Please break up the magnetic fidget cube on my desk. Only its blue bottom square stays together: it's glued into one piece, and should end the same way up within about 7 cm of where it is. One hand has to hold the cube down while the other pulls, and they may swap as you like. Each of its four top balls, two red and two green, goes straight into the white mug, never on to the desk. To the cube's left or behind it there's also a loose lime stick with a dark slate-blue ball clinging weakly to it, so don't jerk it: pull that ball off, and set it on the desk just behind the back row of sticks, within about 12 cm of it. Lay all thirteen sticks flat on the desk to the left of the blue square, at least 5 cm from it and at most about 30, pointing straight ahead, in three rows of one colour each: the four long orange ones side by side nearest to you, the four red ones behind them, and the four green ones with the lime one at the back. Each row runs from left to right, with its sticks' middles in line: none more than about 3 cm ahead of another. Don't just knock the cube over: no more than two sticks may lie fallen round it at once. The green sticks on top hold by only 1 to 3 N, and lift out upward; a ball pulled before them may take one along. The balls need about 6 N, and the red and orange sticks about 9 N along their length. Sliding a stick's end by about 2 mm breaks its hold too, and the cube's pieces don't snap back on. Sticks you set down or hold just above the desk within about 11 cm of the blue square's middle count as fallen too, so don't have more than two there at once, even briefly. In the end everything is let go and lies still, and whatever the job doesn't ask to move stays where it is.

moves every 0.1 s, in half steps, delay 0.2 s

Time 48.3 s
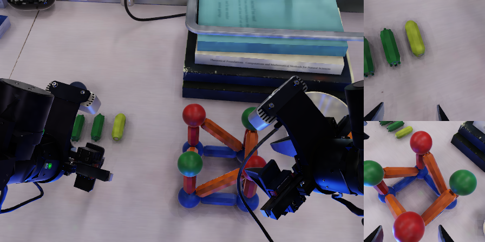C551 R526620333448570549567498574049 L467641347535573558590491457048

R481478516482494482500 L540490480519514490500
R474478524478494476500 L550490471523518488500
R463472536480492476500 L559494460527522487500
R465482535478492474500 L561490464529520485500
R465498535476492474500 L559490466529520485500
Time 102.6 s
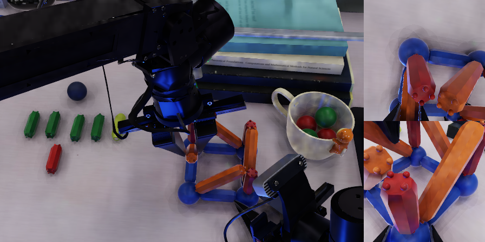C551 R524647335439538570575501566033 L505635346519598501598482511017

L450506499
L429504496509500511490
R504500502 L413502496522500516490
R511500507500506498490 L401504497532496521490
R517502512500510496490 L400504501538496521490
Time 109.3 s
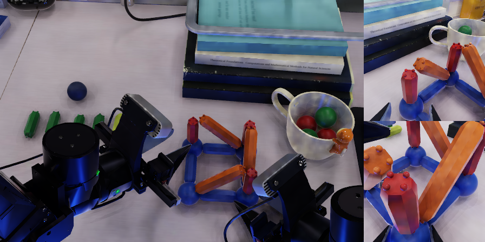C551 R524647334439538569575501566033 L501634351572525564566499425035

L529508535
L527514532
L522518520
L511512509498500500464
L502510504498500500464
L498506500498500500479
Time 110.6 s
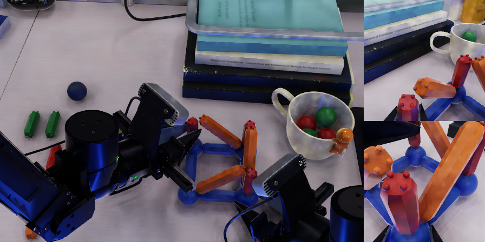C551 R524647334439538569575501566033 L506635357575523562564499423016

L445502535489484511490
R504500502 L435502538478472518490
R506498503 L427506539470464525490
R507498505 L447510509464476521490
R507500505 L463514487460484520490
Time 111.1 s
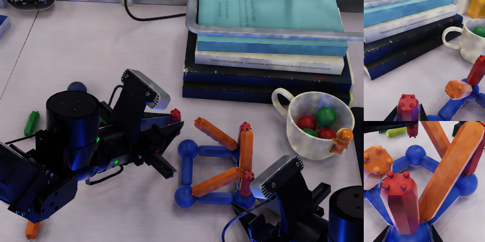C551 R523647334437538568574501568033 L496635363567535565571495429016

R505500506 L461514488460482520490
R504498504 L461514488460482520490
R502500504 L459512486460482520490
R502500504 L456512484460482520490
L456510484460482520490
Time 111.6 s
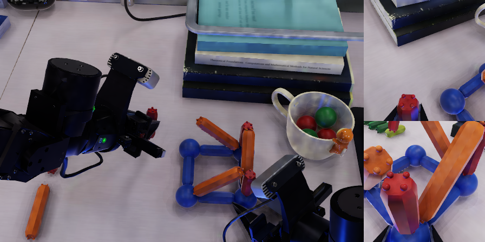C551 R524647334438538569574501567033 L489636360553563557579486441016

L456510484460482520490
L458510482460482520490
L458512480460482522490
L456516476460484522490
L454514476460484522490
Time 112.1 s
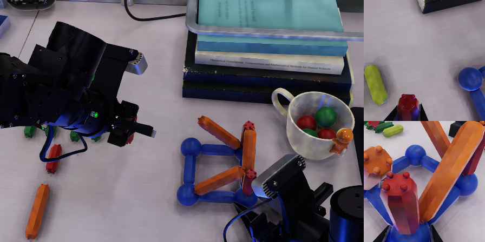C551 R524647334439538569575501566033 L480636358536584540588483456016

L454512478460482522490
L456510476458482522490
L455510474458482522490
L455510472458482522490
L455510472460484522490
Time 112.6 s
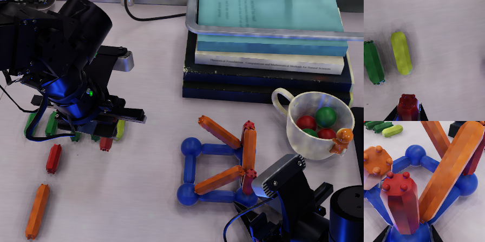C551 R524647334439538569575501566033 L472638355519597516595486473016

L453510472460484522490
L455510472458484522490
L457514472458484522490
L459516472458484524490
L468526475471488517490
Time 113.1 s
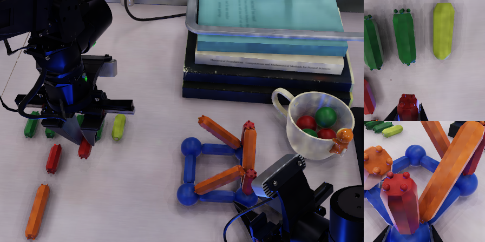C551 R524647334439538569575501566033 L464641352505599488599494488016

L476536478483494512490
L487530485493498507490
L491524491
L493512495
L493508493
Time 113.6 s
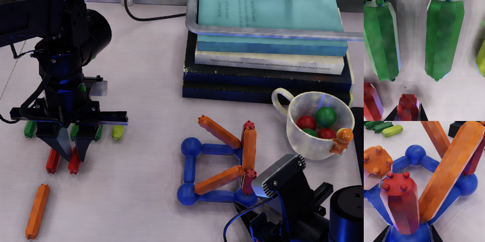C551 R524647334439538569575501566033 L461647350500597477600499493016

L491504491496500504514
L491502491496500504514
L493500491496500504511
L491500491
L491500491
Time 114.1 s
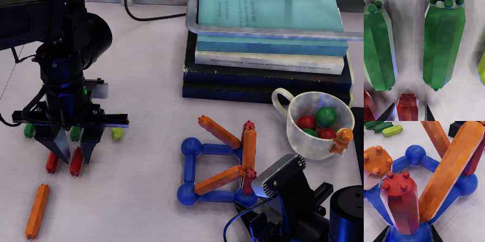C551 R524647334439538569575501566033 L461649351500597477600498493028

L491500491496500504500
L491500493
L495468492496502502500
L501436494498504500500
L518434500504520498500
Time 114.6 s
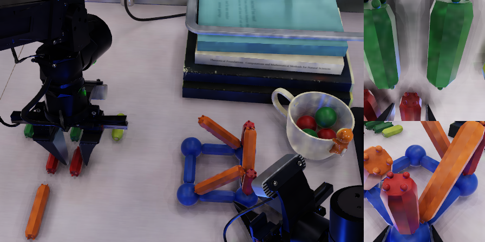C551 R524647334439538569575501566033 L460648350498597475600500493028

L528446501510534495500
L540464500511542493500
L542470502511544493500
L545472506511544493500
L545474506511546493500
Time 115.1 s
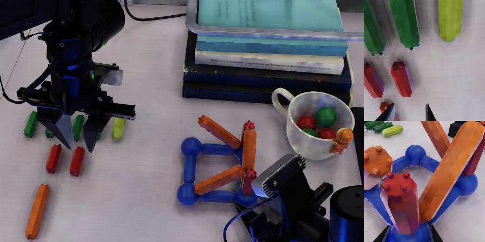C551 R524647334439538569575501566033 L465638350496598480597499474028

L547478506511546491508
L547480506511544491508
L549482508511544493500
L549482510513544493500
L549484510511546493500
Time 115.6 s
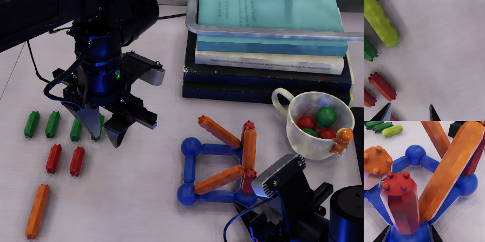C551 R524647334439538569575501566033 L476633351495599491580498440035

L551484509511546491500
L551484507511546491500
L551484507513544491500
L551484509513544493500
L553484511513546493500
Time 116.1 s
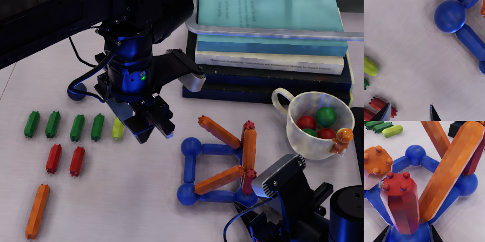C551 R524647334439538569575501566033 L486630351498600500555501416035

L553484509511546491500
L553482507511546491500
L553482507511546491500
L555482507513546491500
L555484507513546491500
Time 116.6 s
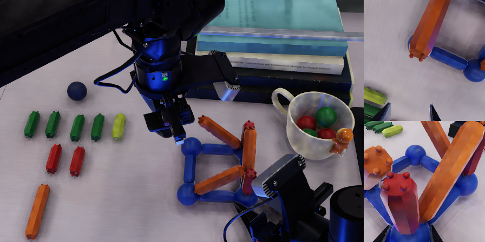C551 R524647334439538569575501566033 L496628353504600508523507403035

L553484507511544491500
L539488504507530491500
L534490503505526491500
L535488505505524491500
L536488503505524491500
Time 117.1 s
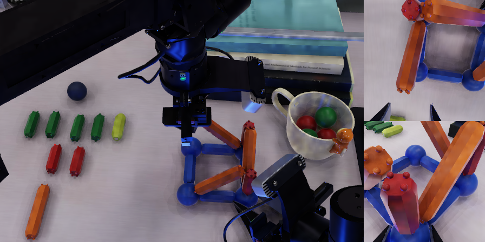C551 R524647334439538569575501566033 L504626354510599512497513401035

L532490499505522493500
L522492500503514494500
L522496502503512494500
L522500504503514494500
L524502504503516492500
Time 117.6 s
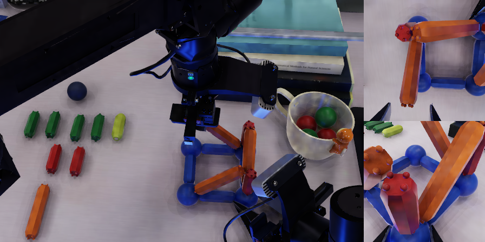C551 R524647334439538569575501566033 L508625355513598514484516403035

L526502504503516492500
L520498502503510492500
L516496499501506494500
L514492499501504494500
L514488499501504494500
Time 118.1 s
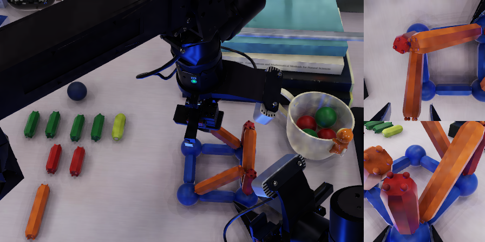C551 R524647334439538569575501566033 L510627356514598514477517404035

L512488501501504494500
L512488501501502494500
L510492499
L506494499
L504496500
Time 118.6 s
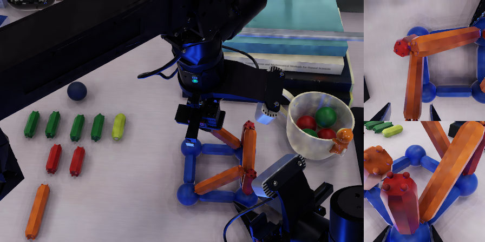C551 R524647334439538569575501566033 L511627355516598514476518404035

hold
hold
hold
L504520502
L506542503
L508546503
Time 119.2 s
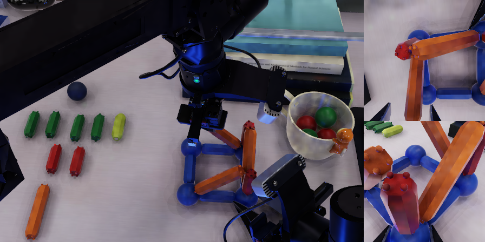C551 R524647334439538569575501566033 L512627355517597515476518405035

L508534503
L506522501500502498464
L500516500498502500464
L498510500498500500479
L498508500498500500484
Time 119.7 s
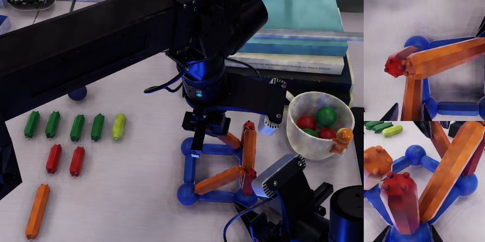C551 R524647334439538569575501566033 L513633356518597515476519405019

L498508500500500500484
L498508500500500502484
L493508513
L486506525
L481506534
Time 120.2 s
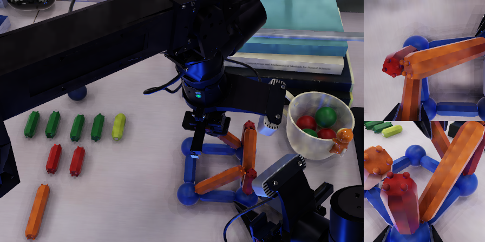C551 R524647335439538569575501566033 L514633356519597515476519405017

L472506543
R498500496 L458498540508484499490
R498500496 L443490537514468495490
R498500496 L430484527517456492490
L428480521521450490490
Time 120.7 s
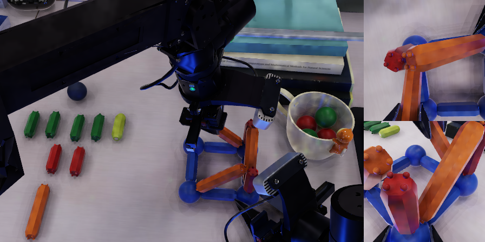C551 R524647334438538569574500567033 L512634356526596509478515404017

R511502505500508500490 L425476519523448490490
R519508508498512498490 L425476517523446490490
R527516512493516495490 L421478513521444492490
R534522515491522493490 L417480512520444494490
R540528518489526493490 L415482510518442494490
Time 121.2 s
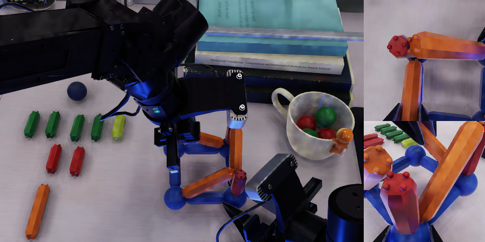C551 R519643332430532563567500575034 L503631350537590523509521403017

R542528518489526493490 L418482508518442494490
R542528518489526493490 L418486506517442492490
R538524517491524493490 L418488506519442492490
R536524519491524493490 L418492504519442492490
R511510505498508496481 L441492493517450484490
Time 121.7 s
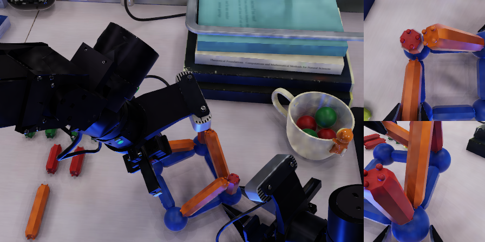C551 R521644333433534566570501571027 L492629344537585538539523411017

R490494497502494502500 L460500480512458479490
R490492497502494502500 L460504478512458477490
R492492499502494502500 L458506478512458477490
R494494499 L460506478512458477490
R496496500 L460510480512458477490
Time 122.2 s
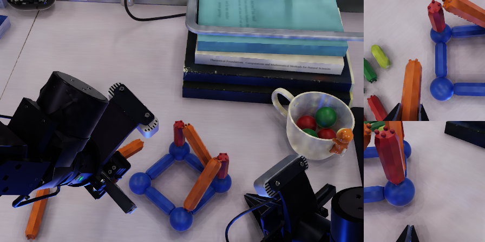C551 R525647334440539570576501565000 L476631338527576559573524436017

L460512480512458477490
L458512480512456477490
L458512480512456477490
L458516480512456477490
L458520480512456477490
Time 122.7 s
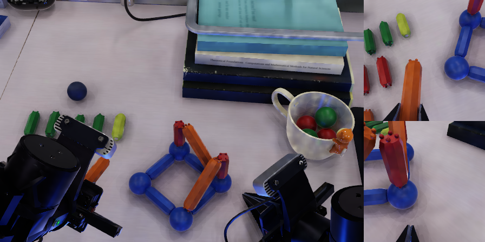C551 R524647334439538569575501566000 L468635332520568570590515460017

L460524482512456479490
L462528481512456477490
L473534490509470485490
L482538498507482491490
L492526505506492495490
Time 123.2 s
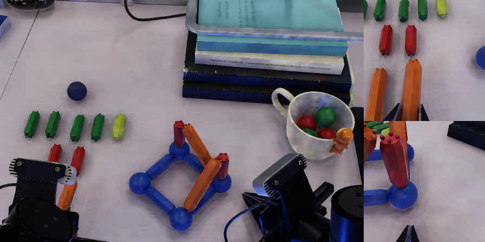C551 R524647334439538569575501566000 L459644325507561579600502490017

L497516506506494497490
L499506506506496497490
L494510501
L494510499500498502514
L494510497498500502513
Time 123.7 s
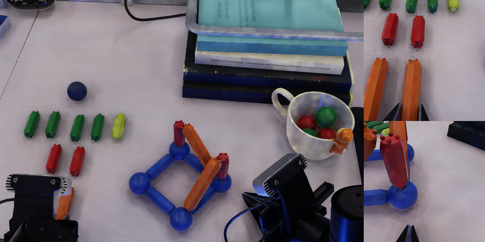C551 R524647335439538569575501566000 L459648326506558581600499493017

L493510495496500504510
L494504499
L494502501
L494500501
L496500500
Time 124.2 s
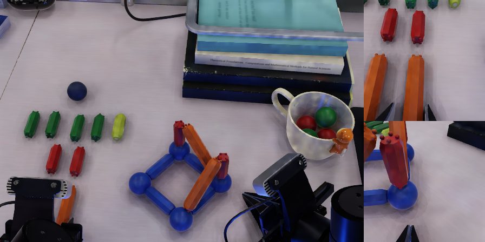C551 R524647335439538569575501566000 L459649325506560580600499493028

L498468500
L500438502
L518440500509512505500
L534462497513526513500
L550476499517534514500
L561476504521536512500
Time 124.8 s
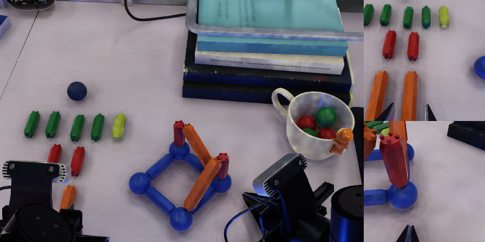C551 R524647335439538569575501566000 L461640326509557582599500489028

L565482504521538512507
L569484504521538510507
L571486504521540510500
L570484502521540510500
L572482501521540510500
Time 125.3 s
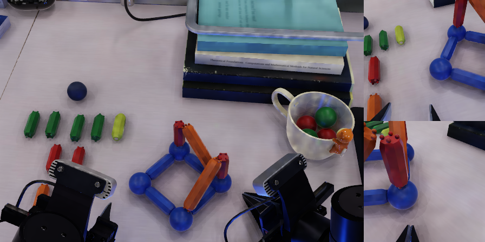C551 R524647335439538569575501566000 L476637327529546584590516460035

L572482501523540508500
L574480501523540508500
L572480501523540508500
L573480503523538508500
L566482502521536508500
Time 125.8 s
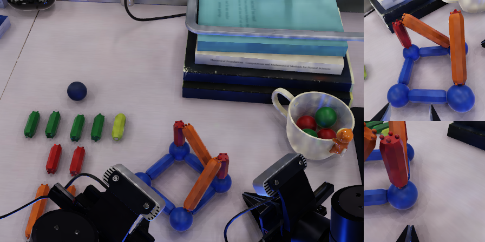C551 R524647335439538569575501566000 L491635327550538578573532439035

L546484500514526505500
L538486498512522503500
L536488501512522503500
L536488501512522503500
L532488499510518501500
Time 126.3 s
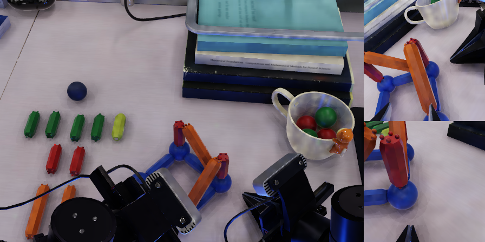C551 R524647335439538569575501566000 L501634328563533570557543430035

L524490498508512499500
L520492502506510499500
L518492504506510499500
L518494504506510499500
L520496504504510500500
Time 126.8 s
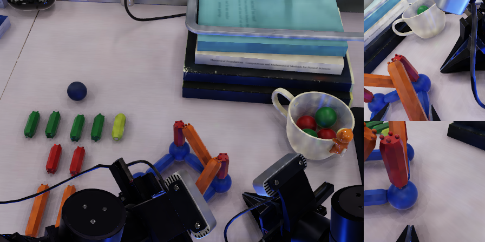C551 R524647335439538569575501566000 L506634329568532566549548427035

L518494502504510498500
L512492501504508498500
L508494497
L508490497
L506490499
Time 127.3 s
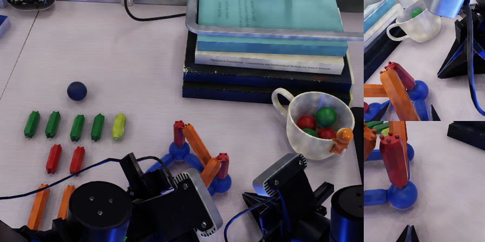C551 R524647335439538569575501566000 L508634330570532564545550426035

L506490499
L504494498
L502496500
hold
hold
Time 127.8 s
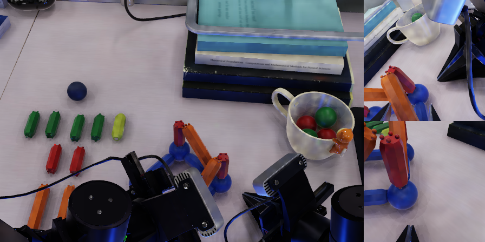C551 R524647335439538569575501566000 L509633330571530564545550426035

hold
R500500500500500500514 L485484487
R500500498500500500505 L470468475
R494494482500510500540 L450468484493492493500
R489488465500520500540 L442484497487484487500
R475486464500534502531 L436494508480478482500
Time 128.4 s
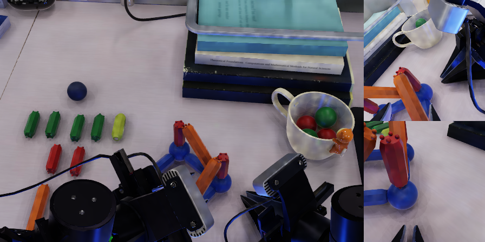C551 R524647333440539570576501565018 L504627327572528564547549426035

R465486471500544502512 L435492516480476476500
R462490475500548504500 L436494520480474474500
R466496477498552502500 L438492520480474474500
R468498477498552502500 L440490522479476472500
R474502476498548500500 L444496521480478476500
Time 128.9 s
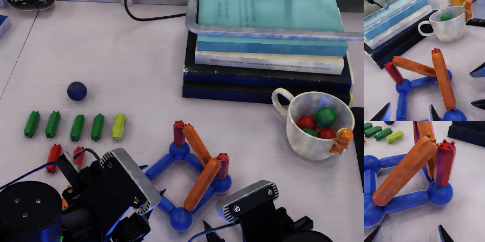C551 R513643325457538582589500546049 L491626329565526571564531430035

R491504485498536498500 L463504511484486483500
R495506488498530498500 L470504507487488487500
R491504489500528498500 L470502507489490487500
R487502485500526498500 L471502509489490487500
R495502488500522498500 L476504506491492491500
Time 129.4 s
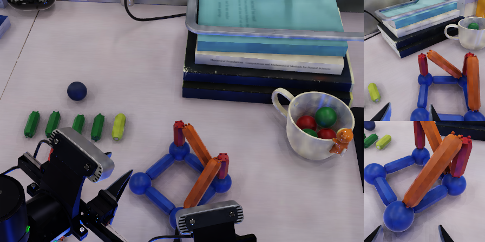C551 R505643320480538590598501521049 L480623333558524578578512438035

R501504494502518498500 L482504504491494493500
R502504498502516498500 L484504503493494495500
R500502500502514498500 L486506501494496497500
R498500502502514498500 L484506501494496497500
R500502502502514498500 L484504503494496497500
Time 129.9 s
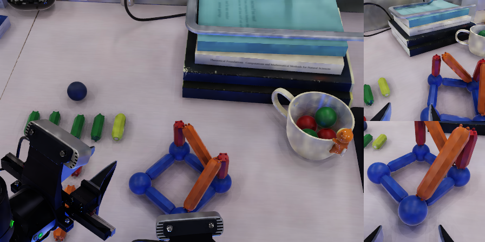C551 R501643318491539592600501510049 L476623335555523580582503443035

R502502500504510498500 L488506503494498497500
R506500499504508498500 L494506501
R508498501504506498500 L498506498
R508496503504506498500 L498506498
R508498501504504498500 L498506498
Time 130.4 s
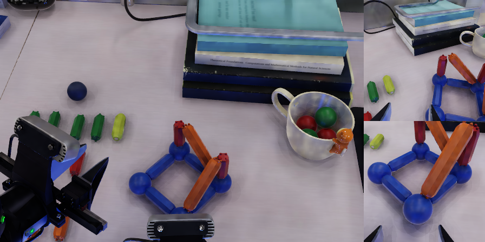C551 R500643318495539592600501505049 L473622336554524581583500444035

R508498501504504498500 L500506498
R504498502 L500504498
hold
hold
hold
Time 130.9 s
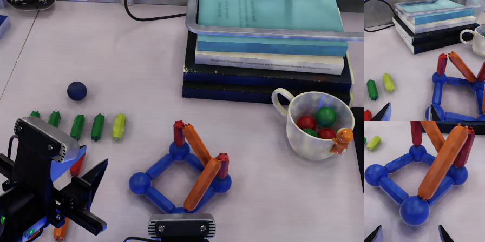C551 R501643318497537593600500503049 L473623336554524580583499444035

hold
R500510522
R500520544500502500500 L498500500502498502500
R498520546
R493512535
R492506517498496502460
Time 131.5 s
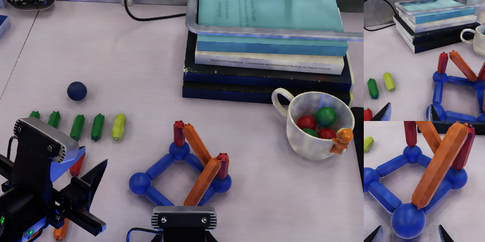C551 R502646324500537593600500500049 L472624336553525581584500445035

R493502507498496502460
R494502503498496500466
R496502502498496500468
R496502500498498500468
R496502500498498500468
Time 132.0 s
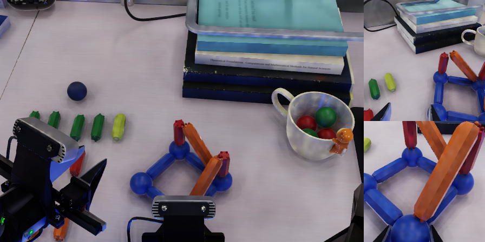C551 R501646326499537593600500501033 L473623336553524581584500445035

R506502501498488500490
R516502505498478500490
R523502506498470500490
R525502506500466498490
R525502506500466498490
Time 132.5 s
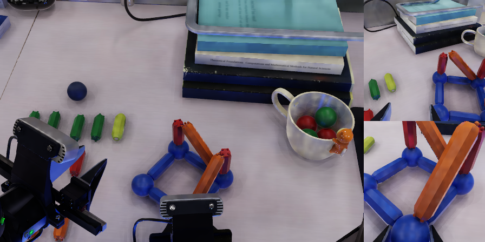C551 R504646327489537592599500511033 L473623336553524581584500445035

R524502504500466498490
R528502503500466498490
R528502503500466498490
R528504503500468496490 L525512506
R526504502500468496490 L549520512
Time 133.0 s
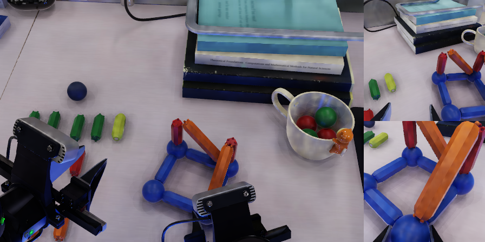C551 R511646329468537587594501535033 L473623336553524581584500445035

R528504501500468498490 L562518514
R528504501500468498490 L564512518501498494500
R528504499500468496490 L562514518501498494500
R526504498500470496490 L558512517
R518504496500478498490 L537508511
